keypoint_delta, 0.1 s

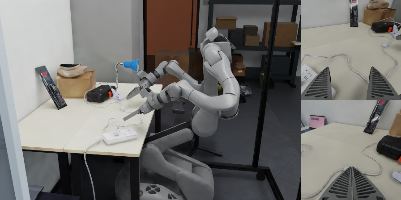R -155 726 2039, -78 57 -27, -33 0 94, 0. L -114 714 1693, -70 59 40, 50 1 86, 116. Camera 803, 0 34 94, 100 0 0

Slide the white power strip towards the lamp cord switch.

R500500500500500500500500500 L504505481476500490504500466
